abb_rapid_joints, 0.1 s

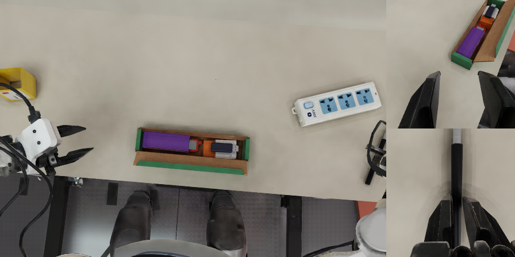R joints -68 -69 92 58 96 52 21, 279 -390 13, 24 -8 -97, -28 -96 1, 9. L joints 28 75 39 -21 -52 30 -62, 219 202 144, 43 -70 -57, -85 -53 1, 37. Camera 132 -12 852, 19 3 -98, 14 -99 0
T_ROB_R: MoveAbsJ [-68.2,-69.5,91.8,58.4,96.5,51.6,21.2], vmax, fine, tool0;
T_ROB_R: g_MoveTo 9.4;
T_ROB_L: MoveAbsJ [28.0,75.2,38.7,-21.2,-51.7,29.7,-61.7], vmax, fine, tool0;
T_ROB_L: g_MoveTo 36.5;

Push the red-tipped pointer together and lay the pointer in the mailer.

T_ROB_R: MoveAbsJ [-70.6,-71.2,92.2,57.1,95.8,54.2,21.3], vmax, fine, tool0;
T_ROB_R: g_MoveTo 0.0;
T_ROB_L: g_MoveTo 37.5;
